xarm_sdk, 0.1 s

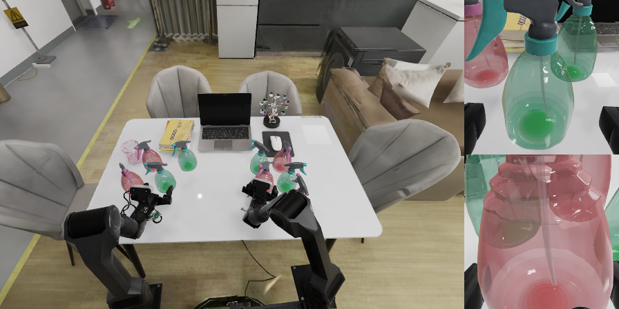R 410 -168 41, 87 -35 -34, -37 -93 0, 83. L 388 284 92, 94 -17 -29, -18 -98 0, 89. Camera -115 0 864, 66 -3 -75, -5 -100 0
right.set_servo_cartesian([410.0, -168.2, 41.4, -179.7, -70.0, -22.2])
right.set_gripper_position(782)
left.set_servo_cartesian([388.3, 284.3, 91.8, 179.8, -73.0, -10.4])
left.set_gripper_position(840)

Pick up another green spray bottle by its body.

right.set_gripper_position(627)
left.set_servo_cartesian([388.3, 284.2, 91.9, 179.4, -73.0, -9.9])
left.set_gripper_position(850)
